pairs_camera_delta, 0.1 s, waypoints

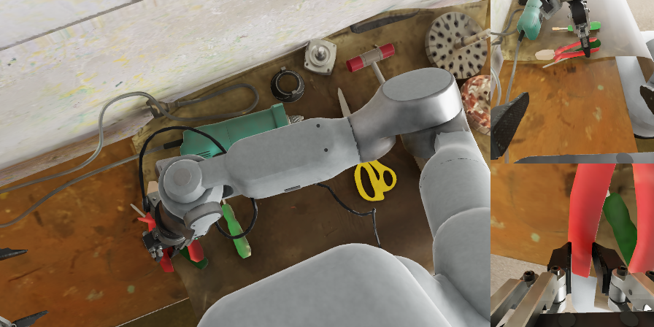R -151 173 1237, -21 49 85, 89 -27 37, 22. L -335 190 1086, 72 -16 68, 39 90 -19, 100. Camera 1292, 0 -21 -98

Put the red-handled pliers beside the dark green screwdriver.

R: position x=-4 y=-13 z=-54 rotation rx=+0.4 ry=-0.5 rz=+0.1 grip=-22 | L: position x=+0 y=+1 z=+1 rotation rx=+0.0 ry=-0.3 rz=-0.3 grip=+1
